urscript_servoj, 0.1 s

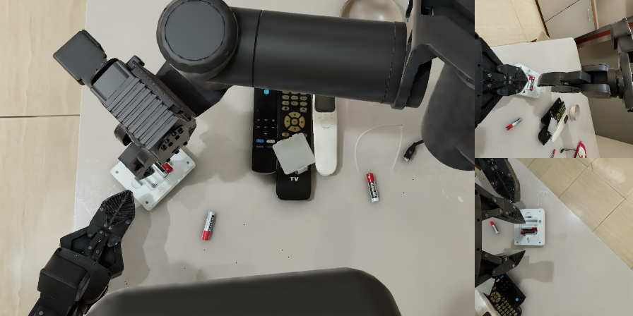R joints -73 -8 91 -87 -149 53 -78, 307 83 75, 1 1 -100, 70 -71 0, 60. L joints 64 28 -6 -139 -1 7 2, 231 140 73, 81 -36 -46, -44 -89 -8, 0. Camera 147 5 869, 18 -3 -98, -1 -100 2
servoj([-1.2725, -0.1339, 1.5949, -1.5097, -2.6075, 0.9271, -1.3678]) # right
rq_move(114) # right
servoj([1.1151, 0.4940, -0.1121, -2.4325, -0.0091, 0.1200, 0.0354]) # left
rq_move(255) # left

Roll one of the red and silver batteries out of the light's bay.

servoj([-1.3256, -0.1250, 1.6579, -1.5080, -2.6139, 0.9004, -1.3056]) # right
rq_move(117) # right
servoj([1.1008, 0.4951, -0.1149, -2.4336, -0.0077, 0.1428, 0.0259]) # left
